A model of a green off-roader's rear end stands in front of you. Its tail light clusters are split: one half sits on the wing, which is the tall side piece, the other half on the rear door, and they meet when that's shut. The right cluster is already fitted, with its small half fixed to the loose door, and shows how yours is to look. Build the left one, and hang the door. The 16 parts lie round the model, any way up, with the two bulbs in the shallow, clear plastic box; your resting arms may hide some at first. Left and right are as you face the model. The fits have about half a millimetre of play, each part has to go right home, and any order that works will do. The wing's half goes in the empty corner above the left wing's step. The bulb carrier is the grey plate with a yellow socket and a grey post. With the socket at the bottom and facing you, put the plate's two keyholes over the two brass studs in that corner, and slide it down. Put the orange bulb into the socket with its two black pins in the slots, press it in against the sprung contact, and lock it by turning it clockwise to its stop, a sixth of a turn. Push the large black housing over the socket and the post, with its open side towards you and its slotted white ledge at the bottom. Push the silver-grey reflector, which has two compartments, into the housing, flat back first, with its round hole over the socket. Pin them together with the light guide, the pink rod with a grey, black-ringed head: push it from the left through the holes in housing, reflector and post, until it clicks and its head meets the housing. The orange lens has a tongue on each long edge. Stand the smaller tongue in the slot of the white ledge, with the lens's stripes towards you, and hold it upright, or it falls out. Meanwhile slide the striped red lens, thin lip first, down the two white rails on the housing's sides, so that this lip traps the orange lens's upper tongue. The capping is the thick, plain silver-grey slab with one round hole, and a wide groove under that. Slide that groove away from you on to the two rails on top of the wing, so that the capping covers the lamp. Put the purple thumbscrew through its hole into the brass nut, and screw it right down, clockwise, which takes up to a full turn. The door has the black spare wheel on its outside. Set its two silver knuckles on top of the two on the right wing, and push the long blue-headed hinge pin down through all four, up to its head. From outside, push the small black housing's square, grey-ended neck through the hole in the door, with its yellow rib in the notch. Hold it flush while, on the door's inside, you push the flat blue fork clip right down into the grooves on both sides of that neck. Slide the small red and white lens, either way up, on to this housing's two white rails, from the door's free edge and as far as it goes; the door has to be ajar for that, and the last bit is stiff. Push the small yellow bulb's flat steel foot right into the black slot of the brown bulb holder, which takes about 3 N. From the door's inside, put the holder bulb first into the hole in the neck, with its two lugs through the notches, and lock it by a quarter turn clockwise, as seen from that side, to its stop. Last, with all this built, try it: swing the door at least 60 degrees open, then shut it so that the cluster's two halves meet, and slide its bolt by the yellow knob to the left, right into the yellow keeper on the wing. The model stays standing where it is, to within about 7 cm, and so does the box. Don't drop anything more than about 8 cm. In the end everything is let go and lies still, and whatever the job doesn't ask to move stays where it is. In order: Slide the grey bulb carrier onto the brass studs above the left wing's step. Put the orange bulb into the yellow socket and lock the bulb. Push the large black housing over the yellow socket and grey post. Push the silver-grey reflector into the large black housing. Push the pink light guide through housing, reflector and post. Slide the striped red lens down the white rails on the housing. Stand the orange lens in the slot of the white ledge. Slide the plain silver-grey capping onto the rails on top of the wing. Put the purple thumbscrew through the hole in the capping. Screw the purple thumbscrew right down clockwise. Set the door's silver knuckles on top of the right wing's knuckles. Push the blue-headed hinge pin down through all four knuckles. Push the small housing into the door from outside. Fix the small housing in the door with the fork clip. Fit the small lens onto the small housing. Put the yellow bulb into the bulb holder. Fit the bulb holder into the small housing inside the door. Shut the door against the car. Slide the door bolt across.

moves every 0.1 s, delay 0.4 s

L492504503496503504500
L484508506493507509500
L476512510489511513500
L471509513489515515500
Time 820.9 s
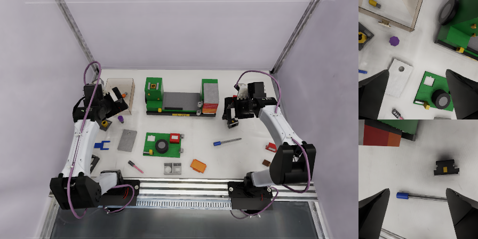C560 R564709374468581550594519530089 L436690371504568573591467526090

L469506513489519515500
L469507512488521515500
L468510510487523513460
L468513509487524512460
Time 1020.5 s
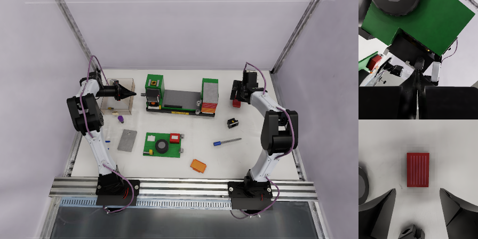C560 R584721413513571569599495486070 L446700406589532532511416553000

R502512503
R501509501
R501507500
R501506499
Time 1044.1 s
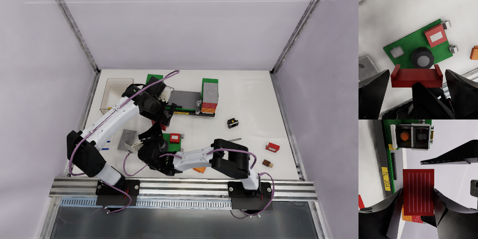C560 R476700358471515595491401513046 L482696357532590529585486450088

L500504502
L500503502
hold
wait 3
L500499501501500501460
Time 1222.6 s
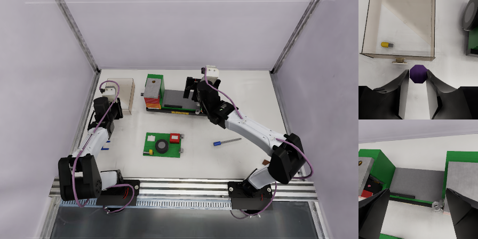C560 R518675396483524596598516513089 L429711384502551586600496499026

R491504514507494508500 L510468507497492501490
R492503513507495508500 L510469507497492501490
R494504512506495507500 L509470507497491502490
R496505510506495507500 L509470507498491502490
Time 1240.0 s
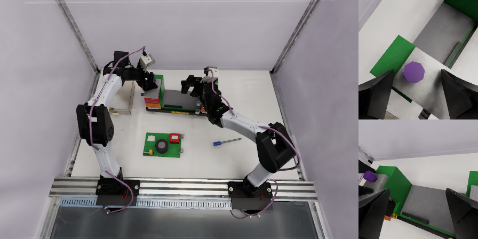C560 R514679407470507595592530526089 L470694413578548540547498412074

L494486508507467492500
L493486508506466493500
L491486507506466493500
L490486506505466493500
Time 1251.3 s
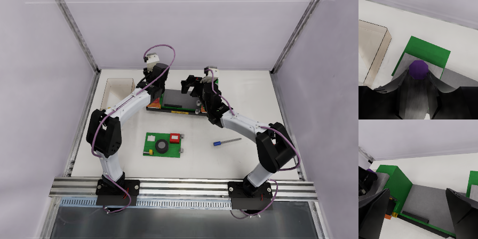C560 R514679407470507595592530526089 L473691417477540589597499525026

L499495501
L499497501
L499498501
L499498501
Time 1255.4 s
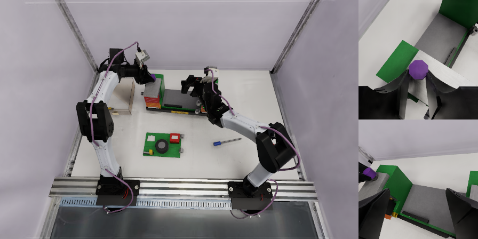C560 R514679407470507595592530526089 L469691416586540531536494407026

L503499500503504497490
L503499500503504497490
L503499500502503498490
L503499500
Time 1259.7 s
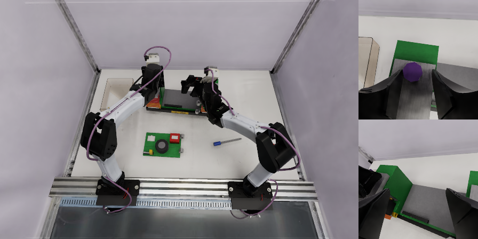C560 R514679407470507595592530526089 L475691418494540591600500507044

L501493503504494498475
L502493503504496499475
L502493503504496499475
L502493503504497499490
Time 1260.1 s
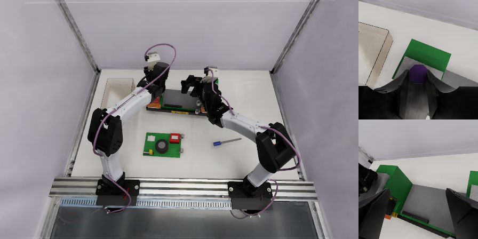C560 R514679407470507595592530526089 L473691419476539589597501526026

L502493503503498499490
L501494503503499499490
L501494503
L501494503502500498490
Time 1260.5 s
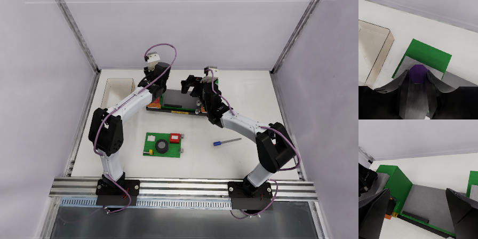C560 R514679407470507595592530526089 L473691419473538588596501529026

L501494503
L501494503
L502495503
L501496503
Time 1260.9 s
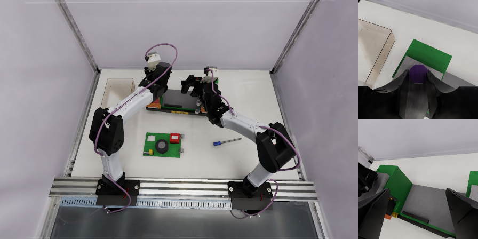C560 R514679407470507595592530526089 L473691419472538588595501530026

L501496503
L501496503
L502496502
L502496502
L501496502
L501496502
L501496502
L501496502
L501496502
L499497501502508500490
L497497499501517501490
L498498499501517501490
L501498498501523500490
L502498498501525502490
L502498497502529502490
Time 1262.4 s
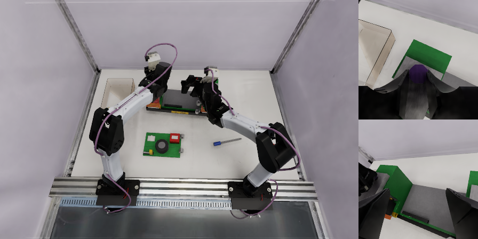C560 R514679407470507595592530526089 L473691419473538588596502529026

L503498497502532503490
L503497496502533503490
L504498495503534504490
L504498495503534504490
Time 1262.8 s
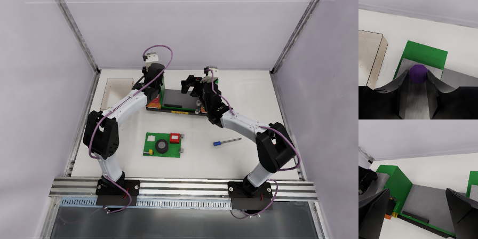C560 R514679407470507595592530526089 L473691418490538592599500511026

L504497494504534505490
L505499495503534505490
L505501496504534505490
L505500495504534505490
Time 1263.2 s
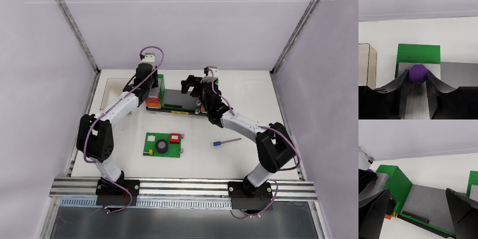C560 R514679407470507595592530526089 L472691417519539590598497481026

L505500495504535505490
L504500494504535504490
L504500494504535504490
L504499493505535504490
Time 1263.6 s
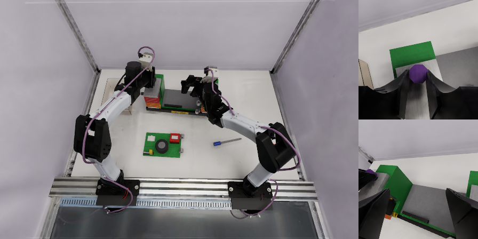C560 R514679407470507595592530526089 L472691417543539581589497454026

L504499493505534504490
L503499493506534504490
L503499492506534504490
L502499492507535503490
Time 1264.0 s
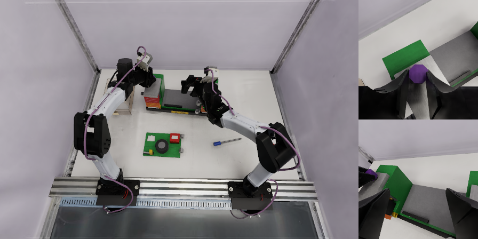C560 R514679407470507595592530526089 L471691416565538566572495431026

L502499492507535503490
L501499492508527502490
L501498492508519501490
L500498492508512501490
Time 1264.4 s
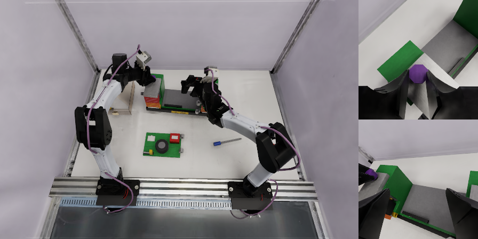C560 R514679407470507595592530526089 L470691416580539545551494414026

L500498493507508500490
L500498494506507500490
L499498494505506499490
L499498494504506499490
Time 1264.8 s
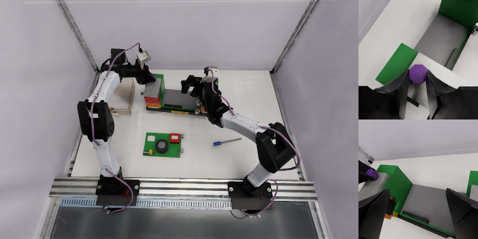C560 R514679407470507595592530526089 L470691416587539531536496407026

L499498495503505499490
L500498495502503499490
L500498496
L500498497
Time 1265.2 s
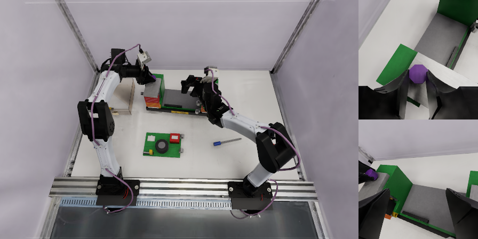C560 R514679407470507595592530526089 L470692416587539530533499405026

L500498497
L500498497
L500498497
L500498497
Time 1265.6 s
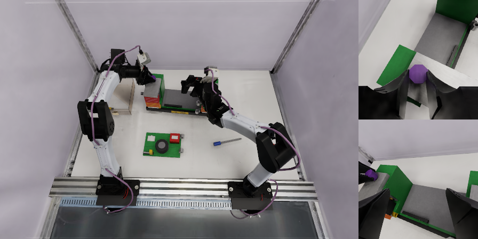C560 R514679407470507595592530526089 L470692416588538528530502404026

L500498497
L500498497
L500498497
L500498497
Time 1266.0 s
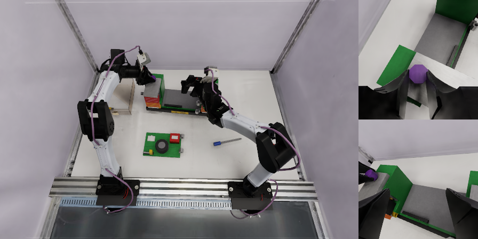C560 R514679407470507595592530526089 L470692416589537528529502404026

L500498498
L500498498
L500498498499499500527
L500498498499499500527
L500499498499500500526
L499508499497499502500
L498522502493498503500
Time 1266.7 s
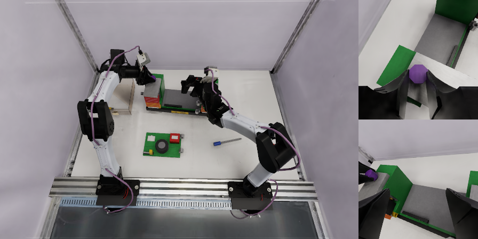C560 R514679407470507595592530526089 L470692416589537528529502404026

L498526503492498503500
L498526503492498503500
L500522504494490502522
L502515504497481502522
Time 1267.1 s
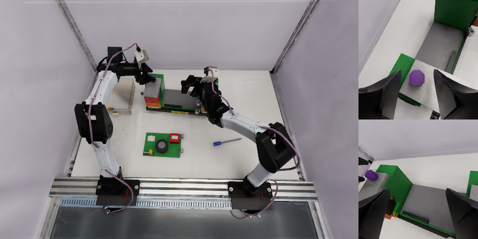C560 R514679407470507595592530526089 L470685415590533528527507404052

L502506503500475500516
L503486505505471500500
L503485507504469500500
L501486508502468498500
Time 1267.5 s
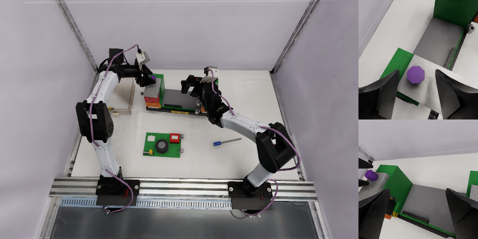C560 R514679407470507595592530526089 L469694414588538530533498406073

L498486509503467497500
L495486509503466497500
L494486509503466497500
L492486508503465497500
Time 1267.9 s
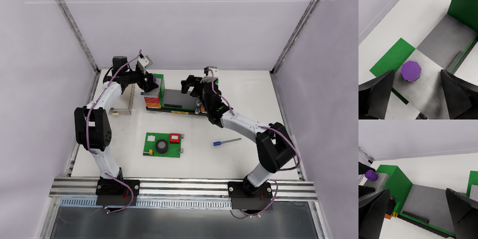C560 R514679407470507595592530526089 L471694413579539548552500415073

L491486508504465497500
L490486506504465497500
L489486506504465497500
L487486505504464497500
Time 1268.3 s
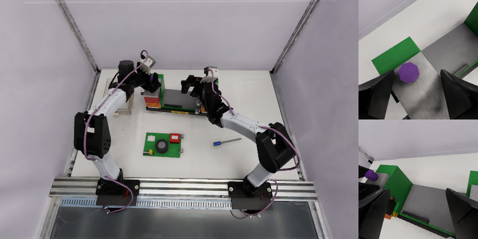C560 R514679407470507595592530526089 L474694414563539567573499432073

L487488505504464497500
L487489505503464498500
L487489504504464498500
L486489505504464498500
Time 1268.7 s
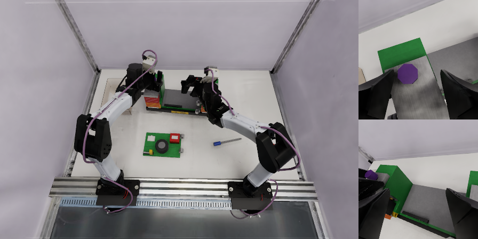C560 R514679407470507595592530526089 L475694416540540583590499457073

L487490506504464499470
L487490505504464499470
L487490504504464499478
L490490501504465498500
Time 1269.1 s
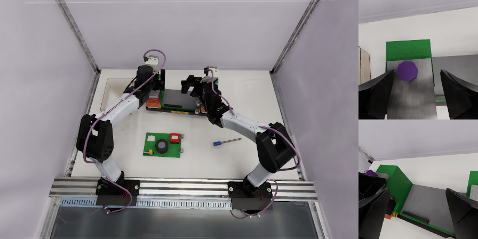C560 R514679407470507595592530526089 L476693416518540590598499481073

L492490500504474498460
L492491498504482499460
L496491498505490498467
L502491499505495498475
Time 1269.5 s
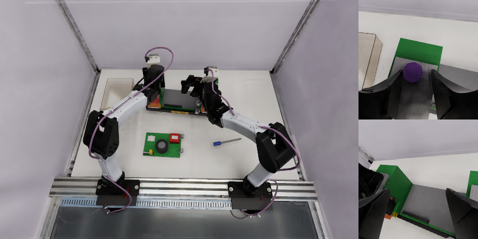C560 R514679407470507595592530526089 L475693419487540591599501514044

L502491499504496499475
L502491499504497500475
L502491499503497500490
L502492499503498500490
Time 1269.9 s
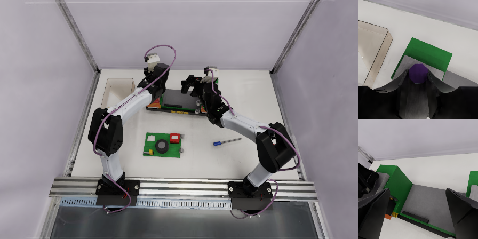C560 R514679407470507595592530526089 L473693419475539589596500527026

L502492500
L502492500
L502492500
L502492500
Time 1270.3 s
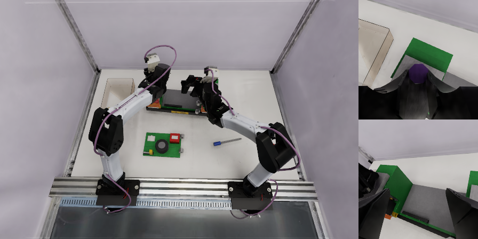C560 R514679407470507595592530526089 L473693419473538588596500530026

L502492500
L502492500
L502493500
L502493500
L502493500
L502493500
L502493500
L500494500501507500490
L498496499501513500490
L497497499501517500490
L497497499501523500490
L498497499501528500490
L499497498501531501490
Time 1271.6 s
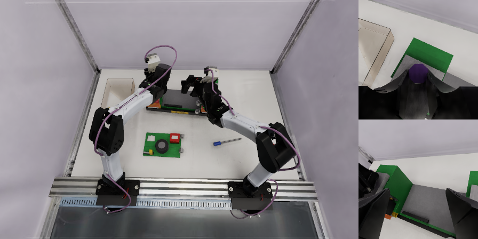C560 R514679407470507595592530526089 L473693419473537589596501529026

L500497498501533502490
L503497497501534502490
L503497496501535502490
L503497496502535501490
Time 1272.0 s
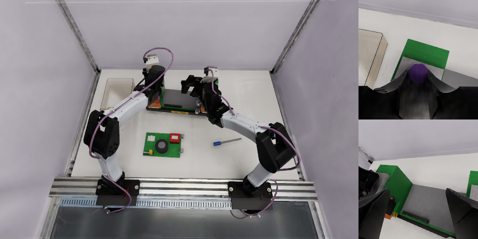C560 R514679407470507595592530526089 L473693418492537593600499509026

L503497495502536501490
L503499496502536501490
L503501497502536501490
L502500497502536501490
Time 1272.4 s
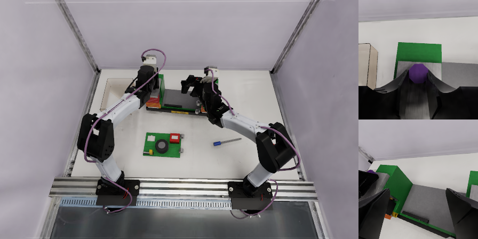C560 R514679407470507595592530526089 L472693418513538592599500486026

L502500497502536500490
L502500497502536500490
L502500496502536500490
L501500496503536499490
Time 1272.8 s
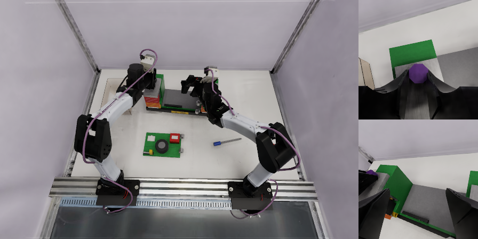C560 R514679407470507595592530526089 L472693417541539583590500456026

L501500496503536499490
L501499495503537498490
L500499495503537498490
L500499495504537498490
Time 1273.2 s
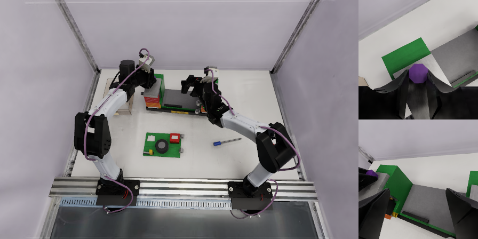C560 R514679407470507595592530526089 L471693416559540570576500435026

L499499494505536497490
L499499495506528496490
L498498495507520495490
L498498496507513495490
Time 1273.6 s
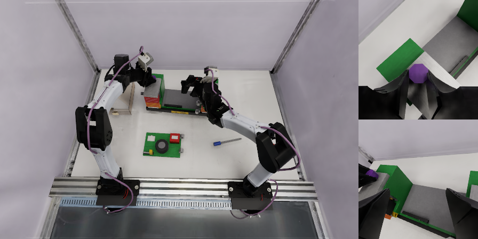C560 R514679407470507595592530526089 L471693416576542549555498416026

L498498497505509494490
L497498497503507494490
L497498498502507493490
L497498498502506493490
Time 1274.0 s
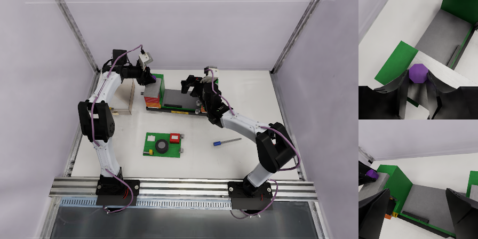C560 R514679407470507595592530526089 L470693416584543533536499407026

L498498498501505494490
L499498498501503496490
L499498499
L499498499
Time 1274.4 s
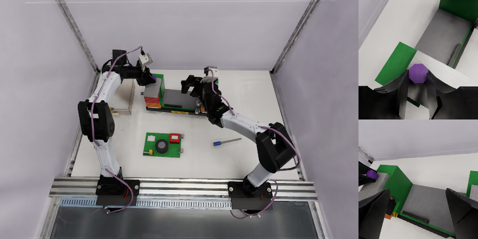C560 R514679407470507595592530526089 L470693416587540530532501405026

L499498499
L500498499
L500498499
L500498499
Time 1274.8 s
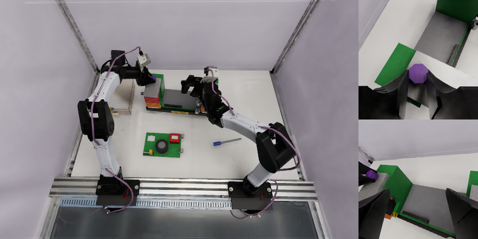C560 R514679407470507595592530526089 L470693416588538528530501405026

L500498499
L500498499
L500498499
hold
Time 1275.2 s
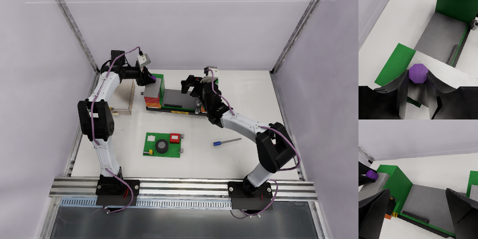C560 R514679407470507595592530526089 L470693416589537528530501404026

L500499499499499500527
L500498499499499500527
L500499499499499500526
L502502496
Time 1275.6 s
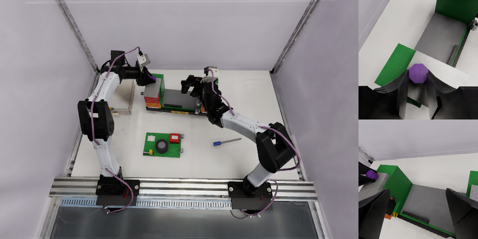C560 R514679407470507595592530526089 L470693416589537527529501404026

L505503494497500501500
L505503494497500501500
L503503495497500501500
L505501495497491501522
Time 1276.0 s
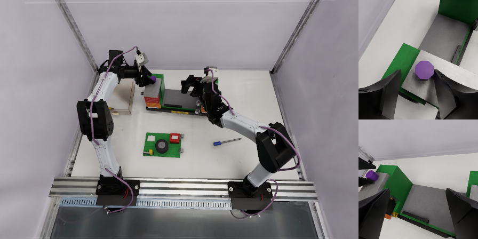C560 R514679407470506595592530526089 L468692417589535529530503405052

L507500495498484501522
L506498497499484501516
L502494507502479501500
L498496514502475500500
L494502515501470500500
